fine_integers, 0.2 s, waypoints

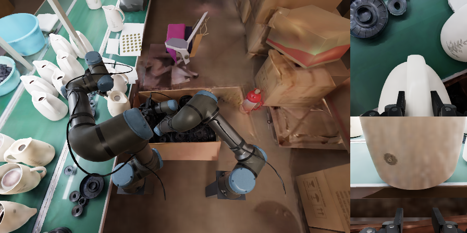R 480 351 8, 0 94 -35, 100 0 0, 40. L 493 488 221, 6 15 -99, 92 -40 0, 35. Camera -120 22 1088, 47 3 -88, 5 -100 -1
48007,35054,756,-14659,-14639,-10142,4013,49298,48838,22091,-25425,-16705,-2038,3524

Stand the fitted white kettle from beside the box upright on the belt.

48017,35076,727,-14659,-14639,-10143,3979,49005,48692,25086,-25274,-16608,-2445,0
